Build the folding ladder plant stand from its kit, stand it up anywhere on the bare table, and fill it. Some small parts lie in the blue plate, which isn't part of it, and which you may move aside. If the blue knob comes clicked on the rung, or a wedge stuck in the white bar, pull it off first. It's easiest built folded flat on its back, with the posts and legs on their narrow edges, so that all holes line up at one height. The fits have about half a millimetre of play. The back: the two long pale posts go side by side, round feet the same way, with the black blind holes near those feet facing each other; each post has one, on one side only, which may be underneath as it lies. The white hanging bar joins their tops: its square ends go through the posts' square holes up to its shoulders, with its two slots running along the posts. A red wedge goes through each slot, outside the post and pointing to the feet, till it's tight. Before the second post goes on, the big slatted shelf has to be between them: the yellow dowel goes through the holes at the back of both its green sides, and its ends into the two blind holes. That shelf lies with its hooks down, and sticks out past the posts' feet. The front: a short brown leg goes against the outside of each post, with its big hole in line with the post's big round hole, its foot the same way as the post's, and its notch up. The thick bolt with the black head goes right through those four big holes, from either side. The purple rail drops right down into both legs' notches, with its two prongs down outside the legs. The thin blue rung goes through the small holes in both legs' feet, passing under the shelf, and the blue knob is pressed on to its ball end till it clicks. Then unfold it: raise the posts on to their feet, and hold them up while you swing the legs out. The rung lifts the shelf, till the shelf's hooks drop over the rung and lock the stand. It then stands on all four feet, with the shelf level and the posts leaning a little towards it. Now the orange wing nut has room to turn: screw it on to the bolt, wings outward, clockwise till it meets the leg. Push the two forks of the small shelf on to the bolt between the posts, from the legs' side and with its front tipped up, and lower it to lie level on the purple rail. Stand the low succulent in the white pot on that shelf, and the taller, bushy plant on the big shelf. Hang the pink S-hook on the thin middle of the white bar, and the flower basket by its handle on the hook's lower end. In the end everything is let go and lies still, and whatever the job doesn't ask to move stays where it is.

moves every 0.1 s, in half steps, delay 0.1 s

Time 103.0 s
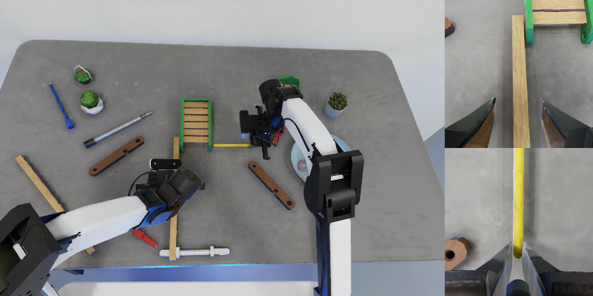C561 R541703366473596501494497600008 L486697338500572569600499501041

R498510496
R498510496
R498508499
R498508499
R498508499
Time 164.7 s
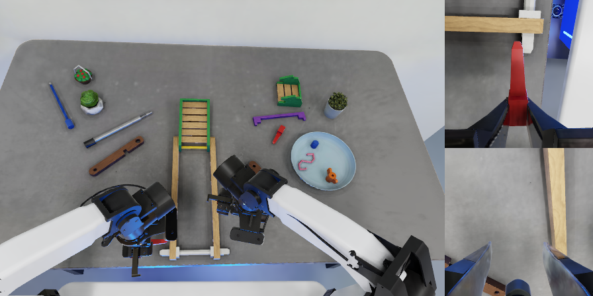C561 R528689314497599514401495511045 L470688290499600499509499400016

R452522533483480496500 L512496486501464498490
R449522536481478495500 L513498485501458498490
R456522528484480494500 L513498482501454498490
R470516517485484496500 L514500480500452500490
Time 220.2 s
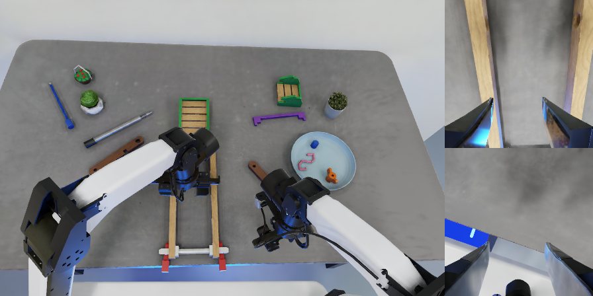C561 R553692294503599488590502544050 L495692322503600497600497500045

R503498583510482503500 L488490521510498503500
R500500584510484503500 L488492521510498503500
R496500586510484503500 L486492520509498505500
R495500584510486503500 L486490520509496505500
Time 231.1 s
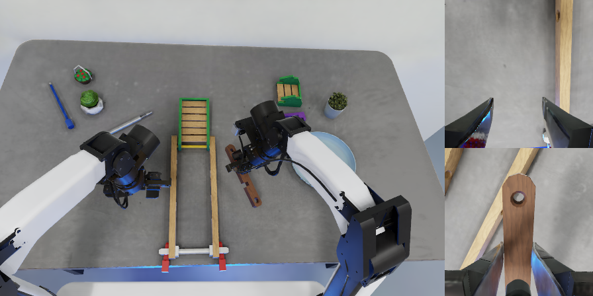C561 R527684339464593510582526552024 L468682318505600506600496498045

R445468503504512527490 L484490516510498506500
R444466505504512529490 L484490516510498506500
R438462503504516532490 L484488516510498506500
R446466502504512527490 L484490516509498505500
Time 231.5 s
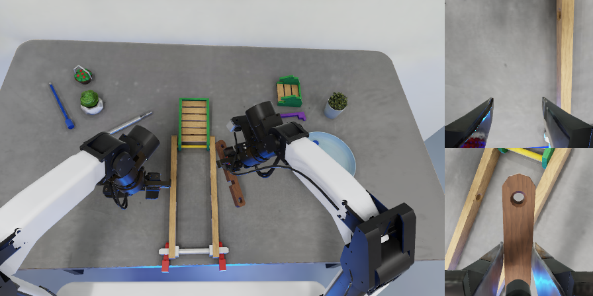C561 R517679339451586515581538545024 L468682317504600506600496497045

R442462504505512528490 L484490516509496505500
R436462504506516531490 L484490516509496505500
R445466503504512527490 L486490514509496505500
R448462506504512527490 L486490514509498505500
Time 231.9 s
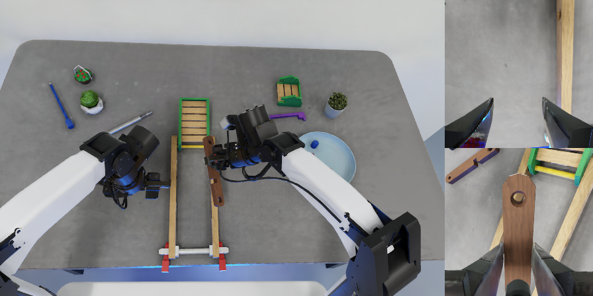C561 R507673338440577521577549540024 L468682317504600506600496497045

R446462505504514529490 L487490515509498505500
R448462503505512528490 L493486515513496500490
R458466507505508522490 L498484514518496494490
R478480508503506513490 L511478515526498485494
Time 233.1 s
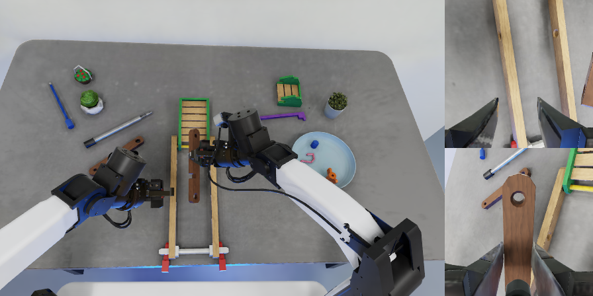C561 R498666339430566528571562534024 L480677316539586532592462489036

R497494503 L533462520535494467500
R497494503 L530462520534494469500
R496494505 L526460522532494472500
R497496503 L518464523526492478500
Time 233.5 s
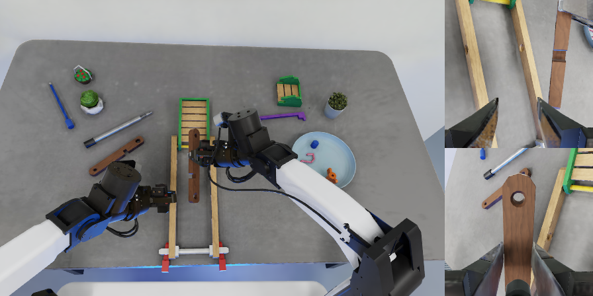C561 R498666339430565528571562534024 L487674316555571544583447482036

R497494503 L512466520524492481500
R497494503 L509468521521492484500
R497496503 L507468519520492483500
R497496503 L507470519518492484500
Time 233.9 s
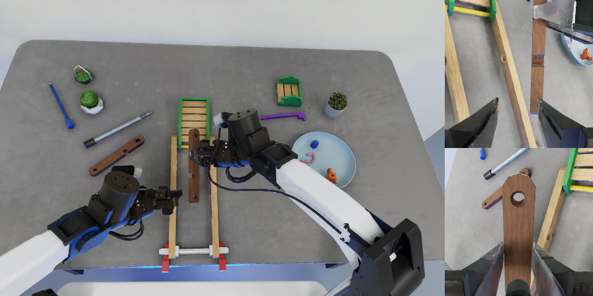C561 R498666339430565528571562534024 L491672316562561549577440477036

R497494503 L506470518517492486500
R497494503 L506468518519492487500
R497496503 L500472518516490490500
R497496503 L493474520512490495500
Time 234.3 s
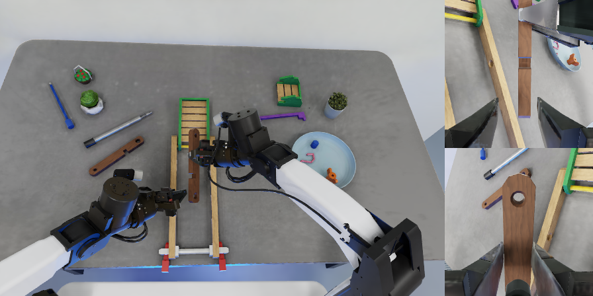C561 R498666339430565528571562534024 L494671316567553552572436473036

R497496503 L489478519510490498500
R497496503 L489478519510490498500
R497496503 L489478519510490498500
R497496503 L489478519510490498500
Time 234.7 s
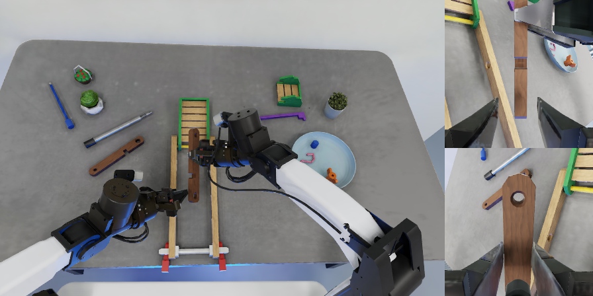C561 R497666339430565529571562534024 L494670316568552552571435473036

L489480519510490498500
L489480519510490498500
L490486515506492499500
L491488514504494498500
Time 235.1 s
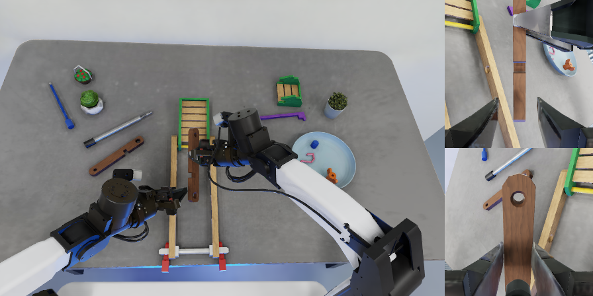C561 R497666339429565529571562534024 L494669317567551554571435472036

L491488514504494498500
L493488512506494499500
L494488510506494499500
L494488510506494499500
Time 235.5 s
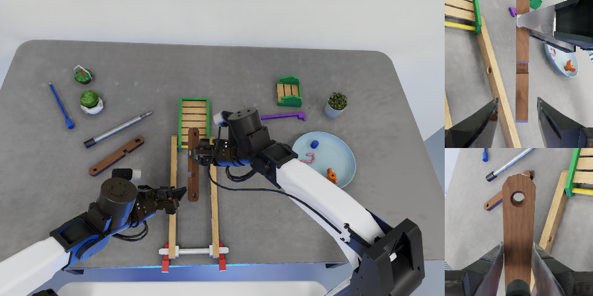C561 R497665339429564529570562535024 L493669317567551554571435473036

L494486510506494499500
L494488510504494498500
L494488510504494498500
L494488510506494499500
L494488510506494499500
L493488512506494499500
L493488512506494499500
L493488512506494499500
L493488512506494499500
L493488512506494499500
L506496521506496499500
L518504525506500499500
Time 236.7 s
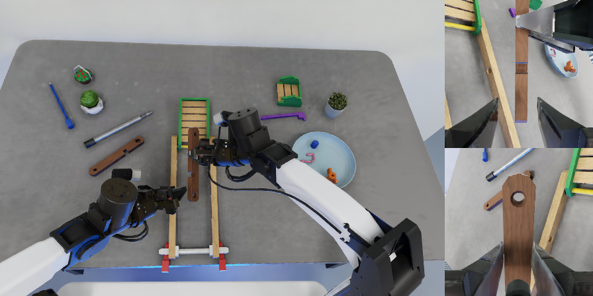C561 R497665339429564529570562535024 L494669318566551555572435473036

L520504522
L519500518505502497500
L520498517
L517500514
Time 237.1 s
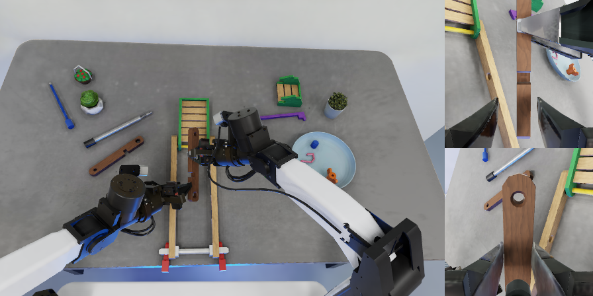C561 R497665339429564529570562535024 L497672321566550555572436472036

L515498513
L508494509
L509496508
L511498509
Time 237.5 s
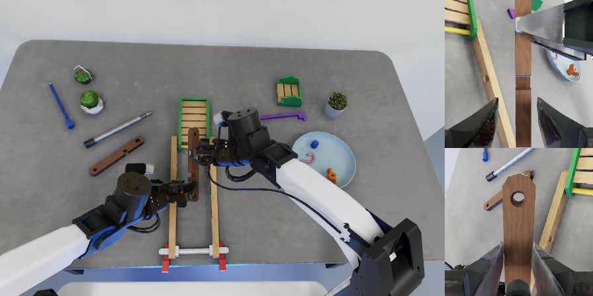C561 R497665339429564529570562535024 L499673323567550555571436472036

L513498513
L508498512
L504494508
L502492504
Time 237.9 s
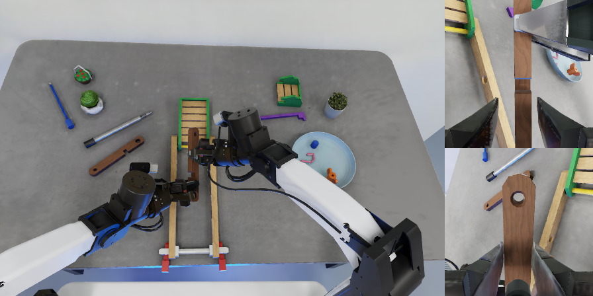C561 R497665339429564529570562535024 L501675324567550554571436471036

L502492504501500498463
L499492504501500498463
L499494504501500498478
L496498505502498501486
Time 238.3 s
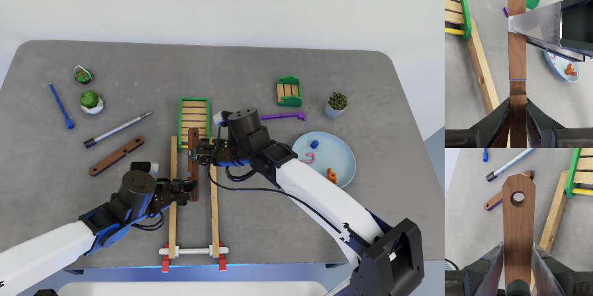C561 R497665339429564529570562535024 L501674324568549554570435470014

L496498505502498501486
L496498505502498501486
L496498505
L496498505
L496498505
L496498505
L497498503
L497498503
L497498503
L497500503
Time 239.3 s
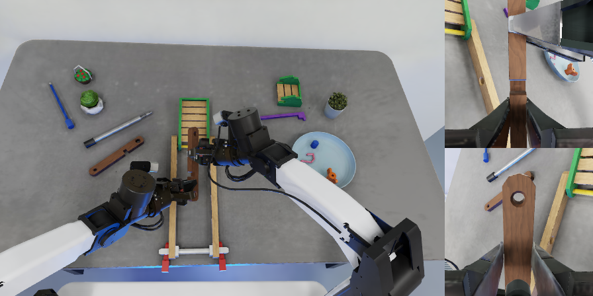C561 R497665339429564529570562535024 L501674324568550554570436470014

L497500503
hold
L499500504
L499500504
L497498503
R501502498500500500514 L497498503
R501502498500500500513
R501502498500500500511
R499496502 L505498497
R497494503 L507498495
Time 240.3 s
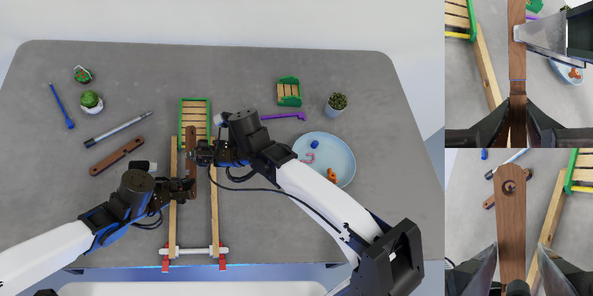C561 R497666339429565528571562534035 L500674325566550556572437471014

R497494503 L505498497
R497494503 L505498497
R511482496 L505498497
R525472492 L505498497
R536464485 L505498497
R537468481 L505498497
R523482485 L490504494496500505490
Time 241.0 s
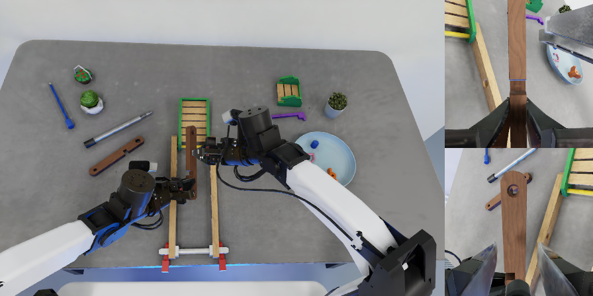C561 R502661338429564530571562534035 L500674325567550556572436471014

R508494491 L474512491493496512490
R499502494 L448524488486494523490
L433534486481492531490
L427540491479490537490
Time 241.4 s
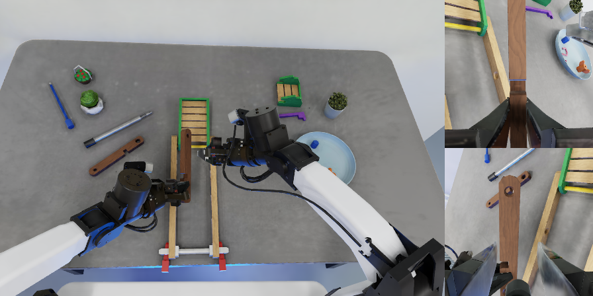C561 R504659337429564530571562534035 L495676323562557554577441475014

L429544495477490540490
L434542507477490540490
L442542517477490540490
L453542531477490540490
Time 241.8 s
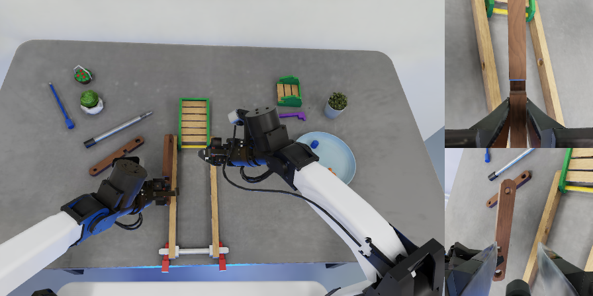C561 R504659336429564529570562534035 L483682324544576548589457487014

L461538543478490539490
L472536555479490537490
L479534563479490537490
L484526541484492528490
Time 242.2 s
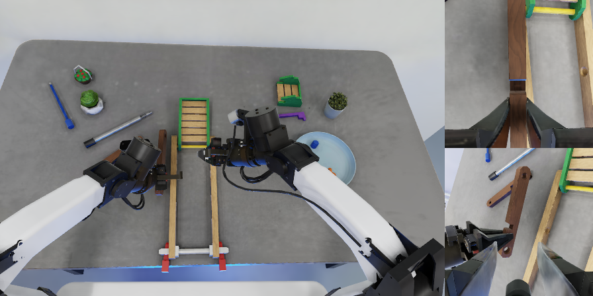C561 R504659336429564529570562535035 L479688334522589539597477497014

L485526540485492527490
L490524546485492527490
L490526549487492525490
L485532527490494518490
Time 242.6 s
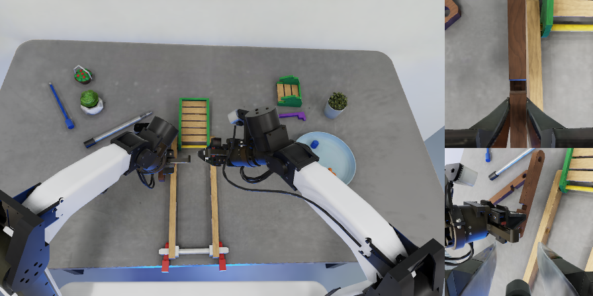C561 R504659336429564529570562535035 L479693345506595531600493502014

L487536510493496512490
L489536504495498509490
L492528506496498507490
L493518505
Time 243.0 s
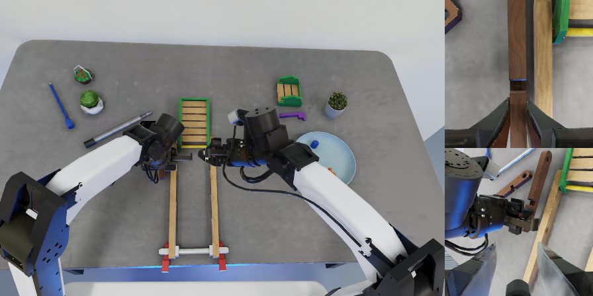C561 R504659336429564529570562535035 L478698346502596528600497503014

L492516501
L492516501
L491520498
L490524497
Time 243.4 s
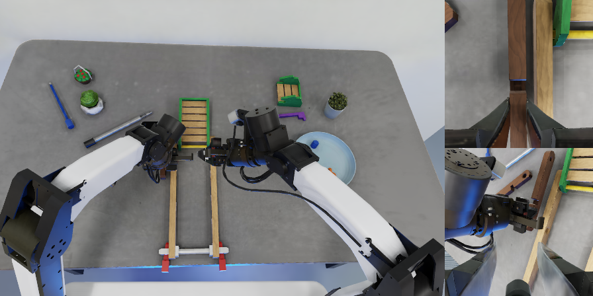C561 R504659336429564529570562535035 L478700347501596528600498503014

L490524497
L490518497
L490510497
L490506497
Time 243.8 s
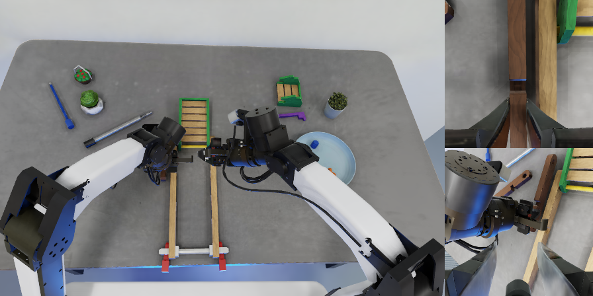C561 R504659336429564529570562535035 L478703347501596528600498503014

L490506497
L490506497
L490506497
L493506496
L494506495
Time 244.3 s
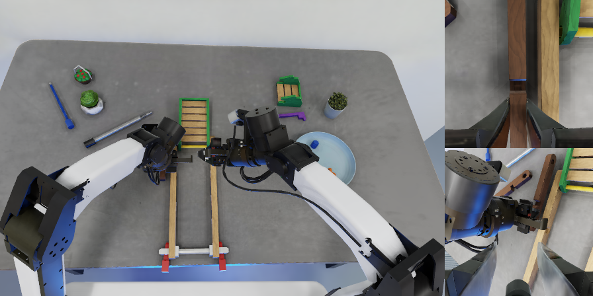C561 R504659336429564529570562535035 L478703347500596528600499504014

L497504497
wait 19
L501504498
L504510498503500500490
L503514500
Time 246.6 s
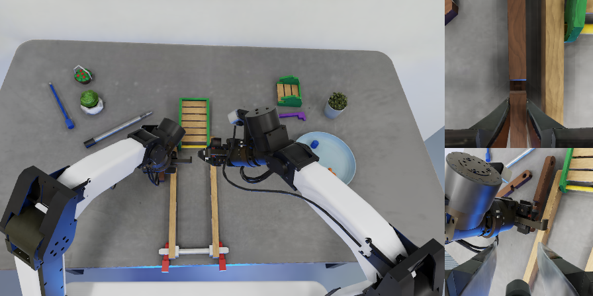C561 R504659336429564529570562535035 L477704347499596528600500504014

L503514500
L503508500
L501506498
L501504498501500498514
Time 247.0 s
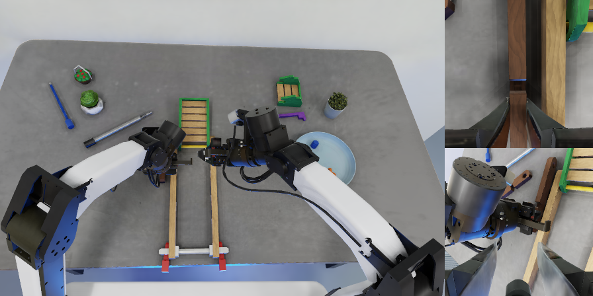C561 R504659336429564529570562535035 L477706347499596529600500504014

L501502498501502498505
hold
hold
hold
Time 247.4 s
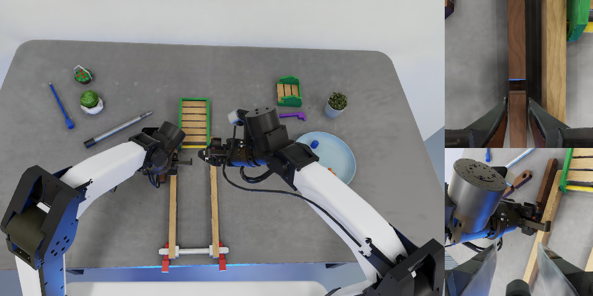C561 R504659336429564529570562535035 L477706347499596529600499504019

hold
hold
L502480494
L501460490
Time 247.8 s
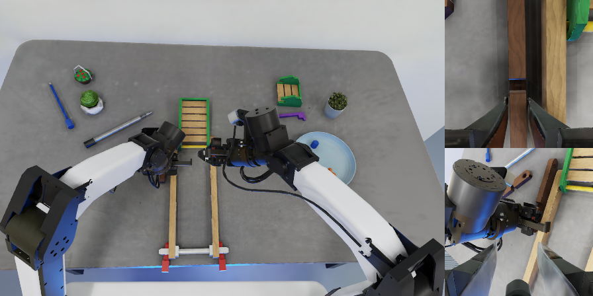C561 R504659336429564529570562535035 L477706347500596529600499504019

L513458500497500500540
L522468511494500501540
L527488517493500499536
L526500519492498501516
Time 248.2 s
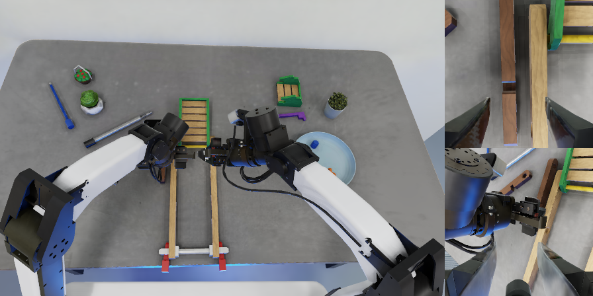C561 R504659336429564529570562535035 L480698349500596529600499503056

L518506513494498501506
L507506501
L501502496
L503512500
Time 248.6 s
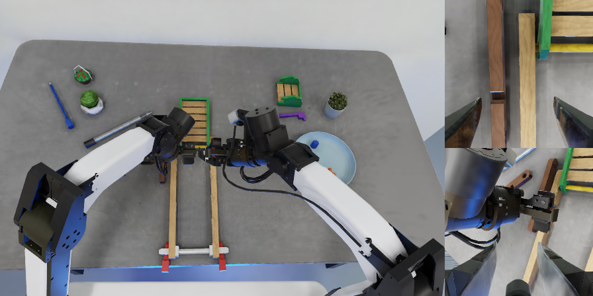C561 R504659336429564529570562535035 L482699351500596527600499504067

L502522501
L502520501
L502518501
L502518504
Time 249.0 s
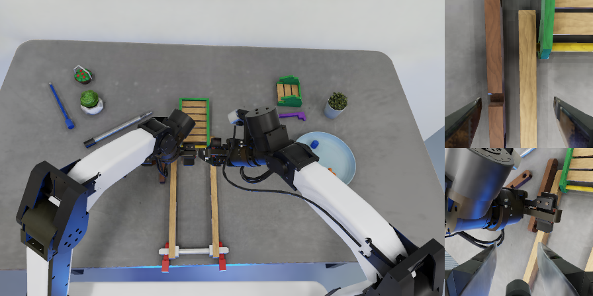C561 R504659336429564529570562535035 L483701351500596527600499504067

L500522503
L500516500
L502516501
L502518501
